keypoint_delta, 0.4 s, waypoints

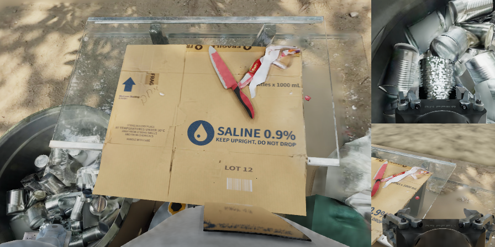R 513 416 142, -22 60 77, 96 -1 28, 103. L -702 1011 -99, -56 83 5, 8 0 100, 69. Camera 635, -8 92 38, 100 8 0

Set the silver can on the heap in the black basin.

L502522499497502460504501540
